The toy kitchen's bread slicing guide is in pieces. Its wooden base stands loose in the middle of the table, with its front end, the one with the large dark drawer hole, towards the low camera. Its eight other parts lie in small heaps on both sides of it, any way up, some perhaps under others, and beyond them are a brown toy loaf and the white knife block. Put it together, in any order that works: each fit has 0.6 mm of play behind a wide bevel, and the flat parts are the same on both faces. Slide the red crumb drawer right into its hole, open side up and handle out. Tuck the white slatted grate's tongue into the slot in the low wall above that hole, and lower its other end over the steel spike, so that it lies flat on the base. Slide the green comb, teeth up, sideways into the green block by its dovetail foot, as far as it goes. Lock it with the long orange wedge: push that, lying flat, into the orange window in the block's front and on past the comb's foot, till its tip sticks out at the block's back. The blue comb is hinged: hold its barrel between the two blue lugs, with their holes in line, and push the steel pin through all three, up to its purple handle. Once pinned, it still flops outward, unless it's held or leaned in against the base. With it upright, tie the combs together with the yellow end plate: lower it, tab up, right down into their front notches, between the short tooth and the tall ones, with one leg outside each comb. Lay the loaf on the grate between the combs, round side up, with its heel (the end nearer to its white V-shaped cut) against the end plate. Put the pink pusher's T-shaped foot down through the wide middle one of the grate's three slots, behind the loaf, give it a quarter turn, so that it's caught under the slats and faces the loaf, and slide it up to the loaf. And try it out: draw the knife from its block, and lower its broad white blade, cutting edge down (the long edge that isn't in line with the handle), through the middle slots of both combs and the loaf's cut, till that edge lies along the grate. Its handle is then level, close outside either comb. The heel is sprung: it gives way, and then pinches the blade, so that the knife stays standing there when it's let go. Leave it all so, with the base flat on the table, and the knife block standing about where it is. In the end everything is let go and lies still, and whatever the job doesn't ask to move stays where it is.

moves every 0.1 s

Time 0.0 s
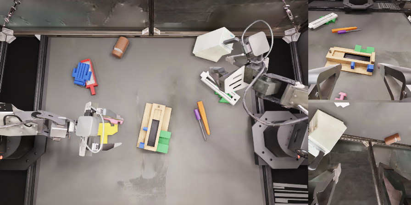C580 R550647309455566561414486452066 L480658255585552493505506600065

R502506500499499496500 L495502507500496501500
R503512500498498491500 L490504515500493503500
R507526499492495481500 L478509533500484507500
R509535500488493474500 L469512549500477510500
R510541501481491471500 L460516562497470514500
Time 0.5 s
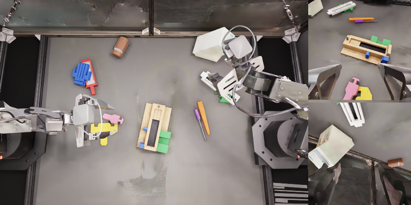C580 R554658308471582550418506443066 L472663268579561510483505598065

R511545500477490471500 L456518567494467516500
R510543499473490476500 L453520567488465518500
R508540498471490481500 L452520566482462518500
R505531499474493488500 L456516565477461515500
R502525500478495493500 L459515564475463512500
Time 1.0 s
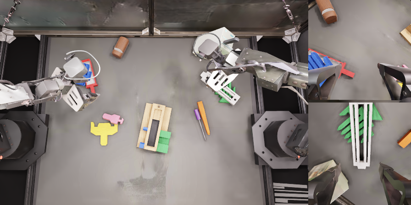C580 R561678307500599511434508425066 L450674298546584528433513573065

R499515501485498497500 L463513559474467507500
R497508502490500500500 L468510553475470503500
R495501503495501502500 L476506543479476500500
R495498503 L482504535483481498500
R495496504 L490501525489489497500
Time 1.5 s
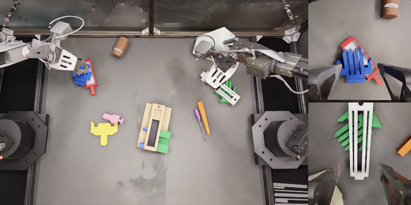C580 R562683306503600498436501423066 L435680317533593513410528534065

R495495504 L495498518494493497500
R495495504 L499496511498497498500
R496496503 L502495507
R498497502 L503494506
R499498501 L503494505
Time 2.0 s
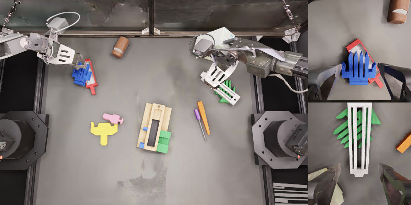C580 R561682307501600499436500423066 L434681319534593510409530527065

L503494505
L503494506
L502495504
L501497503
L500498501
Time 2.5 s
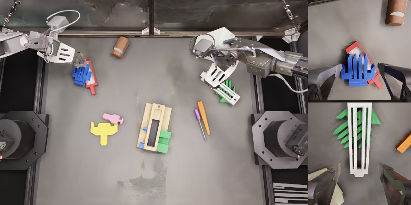C580 R561682307501600499436500424066 L435680321535593511409531529065

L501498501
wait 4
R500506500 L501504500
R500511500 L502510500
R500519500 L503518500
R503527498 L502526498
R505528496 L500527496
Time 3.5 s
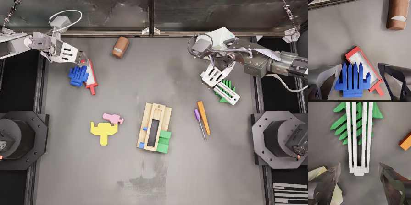C580 R559686308499600501435500424066 L436684323536592513409531529065

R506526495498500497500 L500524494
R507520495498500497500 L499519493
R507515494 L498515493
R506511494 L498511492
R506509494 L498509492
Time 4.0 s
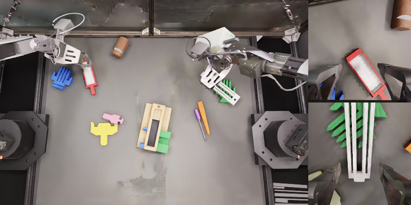C580 R559690309499600501435500424066 L436688324536592513409531528065

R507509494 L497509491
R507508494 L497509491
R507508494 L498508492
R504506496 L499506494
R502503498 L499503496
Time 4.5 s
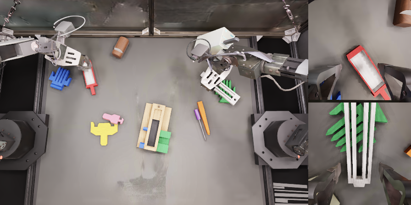C580 R560691308501600499436500423066 L436689322535593512409531528065

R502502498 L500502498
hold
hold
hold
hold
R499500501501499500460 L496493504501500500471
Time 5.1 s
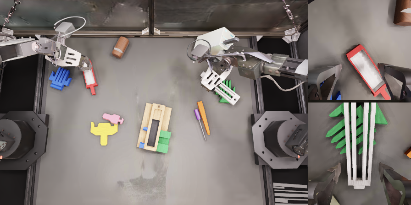C580 R560692307501600499436500424059 L436690321535593511409531528060

R499500501501499500460 L492487507500500500471
R500500500500500500460 L489477509503510502482
R500500499500500500460 L489469513507520503500
R500500499500500500460 L497475506510531505500
R500500499500500500460 L504484498511538506500
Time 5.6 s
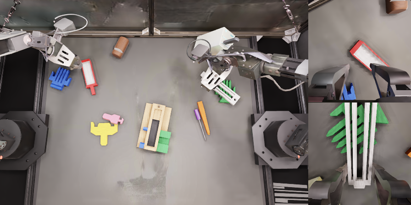C580 R560692308501600500436501423041 L432684320531595506420523555037

L509491491511541506500
L512493488511543505500
L512493488510543505500
L512494487510542505500
L511495487509542505500
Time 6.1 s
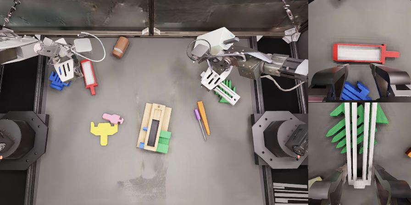C580 R560692308501600500436501423041 L436684313523597501473506596037

L511496487509543505500
L510496485508543505500
L510497485507543505500
L510497485506543505500
L510498484506542506500
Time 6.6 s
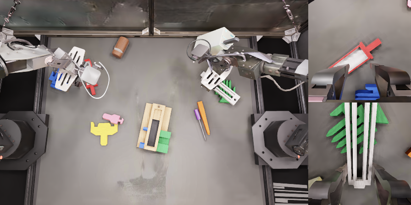C580 R560692308501600500436501424041 L440684305514599499541495591037

L510499484506542506500
L510499483505543506500
L509500485504540506500
L508501486503537506500
L506500489502529505500
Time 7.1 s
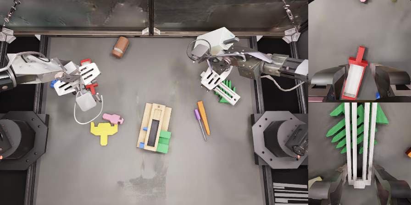C580 R560692308501600500436501424041 L443685297504600500588496547037

L506499492502524504500
L505499496502516502500
L504499498501510501500
L503498500500504500500
L502498500
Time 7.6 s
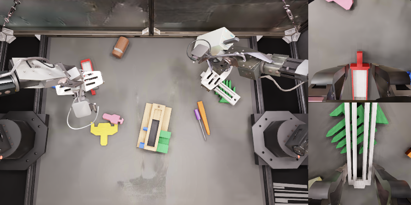C580 R560692307501600500436501423041 L444685295502600501596498528037

L502498501
L502498501
L502498501
L502498501
L502498501
L502499501
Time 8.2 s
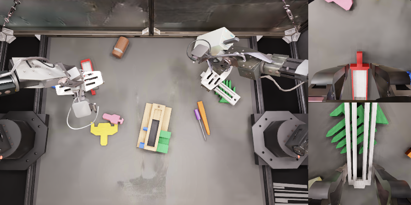C580 R560692307501600500436501423041 L444685295501600501596498528037

L502499501
hold
hold
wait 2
R499491500 L500506500
R498482500500498500490 L500511500
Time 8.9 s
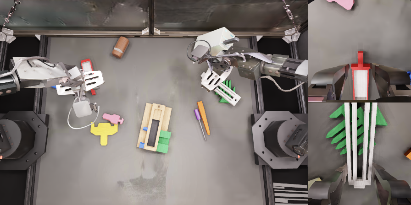C580 R561691306503600499436501423041 L444686296502600501596498528037

R485472492502484501490 L500518500
R470466486503470503490 L498524499501500501500
R458469478504459503490 L495524498
R454474476503456502490 L495520497
R452480474503455501490 L495515497
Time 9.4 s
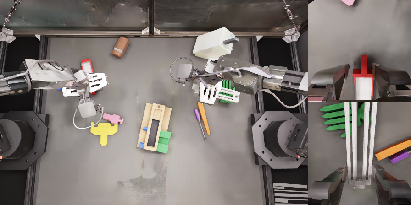C580 R549681296503600501483502401041 L446693296502600502596497528037

R451483474503454501490 L495511497
R451487471503454499490 L494507496
R450489470502454499490 L494505496
R448490469502455499490 L494504497
R447491468503455499490 L494504497
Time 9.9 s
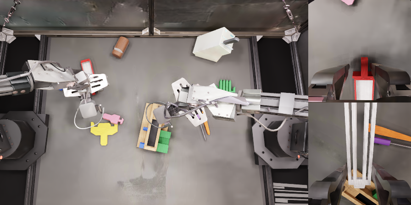C580 R529677281504600506554503416041 L446694296502600502596497528037

R445493466503454498490 L494503497
R444494464503454498490 L496502498
R445499465502457498490 L497501498
R447504467502461498490 L498501499
R458512473502471499490
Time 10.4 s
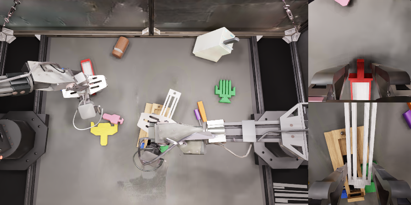C580 R508679264505599513595500468041 L444695295501600502596499528037

R468519479502481500490
R479516488501490501490
R486511495500496502490
R489503500
R491498501
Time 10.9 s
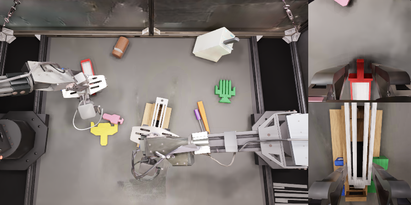C580 R504686259505599514598498480041 L444695295501600502596499528037

R491496502
R491496502
R491496501
R491496501
R493497501
R495497502
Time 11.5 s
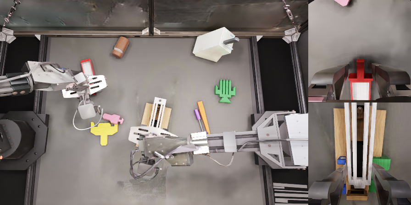C580 R502686259503599514598500481041 L444695295501600502596499528037

R498498502
hold
hold
hold
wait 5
R499501497 L500500500500500500463
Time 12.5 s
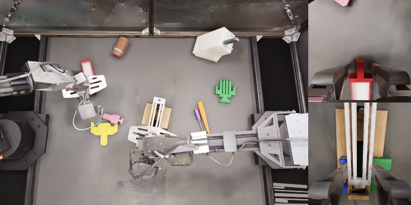C580 R501685259503599514598500481041 L444695295501600502596499528030

R499501495500502500490 L500500500500500500463
R498502492 L500500500500500500478
R498503488 L500500500500500500490
R497502485 L501500500500500500490
R498501484 L500500500500500500490
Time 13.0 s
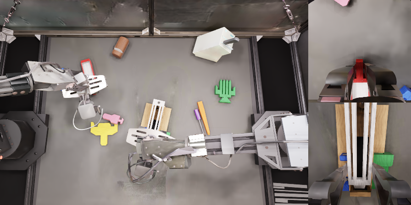C580 R500686257503599514598500479041 L444695295501600502596499528011

R498501487
R499502489
R500502493497500500490
R501503495496501501490
R500503498493501502490
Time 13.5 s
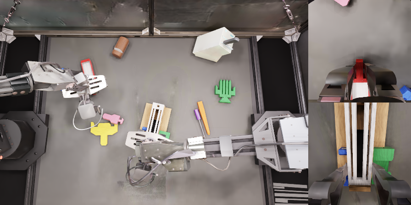C580 R500686254503599511598500478041 L444695295501600502596499528011

R502504499491500502490
R503503499492500502490
R503503500494500502490
R503503500496499501490
R504503500
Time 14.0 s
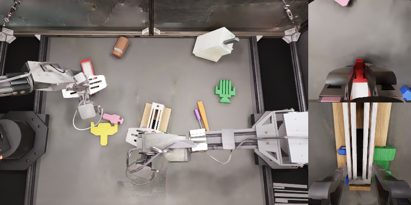C580 R499686254500600502597500478041 L444695295501600502596499528011

R503503500
R504503499
R503503500
R503503500
R503503500
R503503500
R502501500500500500514
R500500500500500500513
R501500500500500500511
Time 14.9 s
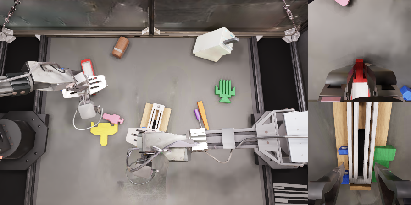C580 R499686254500600501598500478052 L444695295501600502596499528011

hold
R501497500
R501493500
R500479503499500500500 L500492500
R499465507498500502500 L500484500
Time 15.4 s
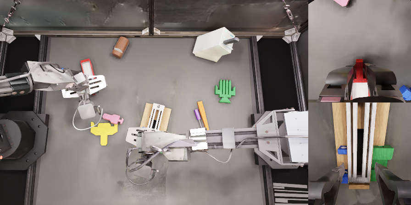C580 R500684254501600501598499478052 L444695295500600502596499528011

R499452527493501506500 L504463496502501496490
R500447545488502509500 L509447491504503492490
R502467565483503509500 L520451470504509491490
R503488575481503507500 L527463452502513493490
R504514565482503504500 L531479436500517497490
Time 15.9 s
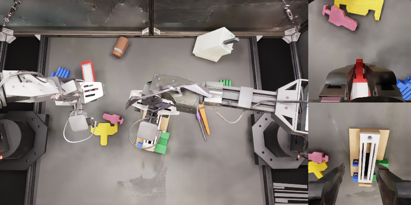C580 R500672278492598481598504478052 L449678283509600504598491517011

R503531551483503502500 L532487431499518499490
R501540528487501500500 L534490430499517500490
R500539513490501499500 L535493430499516502490
R498531500494501500500 L535496429500515502490
R497524493497500500500 L535496429500514502490
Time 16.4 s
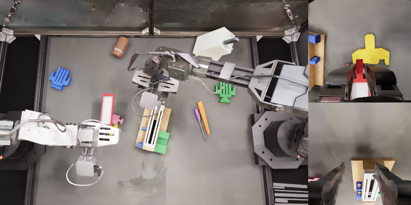C580 R501687290491594467597501476052 L463676252507600501599493493011

R498517491 L535497429500512501490
R500515489 L536498429500510501490
R501511488 L536499428499508500490
R503510489 L536499427499507499490
R504507491 L535501427499505498490
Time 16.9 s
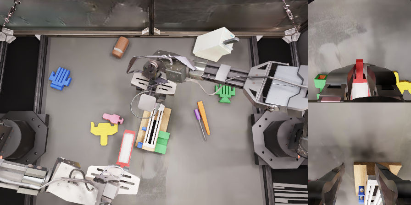C580 R499690289490594467597502476052 L477677221505600500598495479011

R504506492 L535502427498504498490
R504505492 L529516443499503500490
R504505492 L524528458501502502490
R504505492 L518532483
R503504494 L514529499501500501490
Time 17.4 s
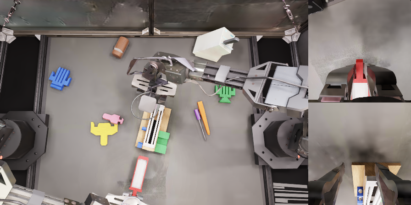C580 R500691288491594466597501476052 L485688202501600501597500475011

R502502496 L512518506
R502501497 L512509509
R500500499 L510501507
L508498504
L506496502
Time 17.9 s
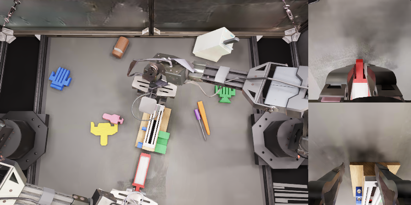C580 R500692287492593465597500477052 L487693204501600501597500476011

L505496502
L505496502
L505496502
L504496501
L504496500
L504496500
L503497499
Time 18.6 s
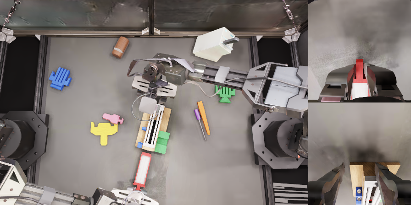C580 R500692287492593465597500477052 L488693205501600501597499476011

L502497499
L502497499
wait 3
L500500501
L500501502
L500502505
L500504507
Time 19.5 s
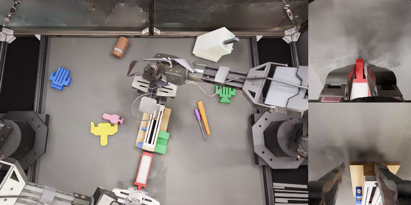C580 R500692287492594465597500477052 L489692205502600501597498475011

L499504509
L499503511
L498503512
L498502513
L498502515
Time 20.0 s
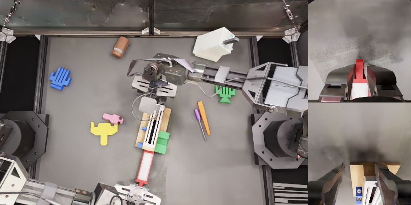C580 R500692287492594466597500477053 L490693207502600500597498475011

L500502520
L502502523
L503502526
L503502527502497501490
R500500497 L502503526502496501490
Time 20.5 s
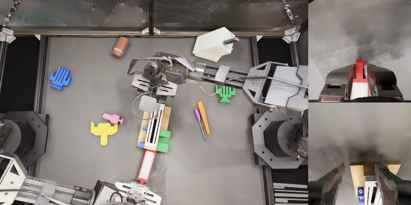C580 R500692288491594466597500476053 L490692209503600499596497472011

R500500497 L501503524502496501490
R500500496 L501503524502496501490
R500500496 L502503524502496501490
R500500497 L501503524502495501490
R500501496 L501503524502495501490
R500500497 L502503523502495501490
R500501497 L501503523502496501490
R500501497 L501503523502496501490
R500501497 L502503523502495501490
R500500497 L502504524502495501490
R500501497 L502503523502495501490
R500501497 L501502519502496501490
R500501497 L501502514501497500490
R500501497 L501500505500499500490
R500501497 L500500497500501500490
R500501497 L502501495501496500490
R500501497 L505503493503491501490
R501501497 L503506494503492502490
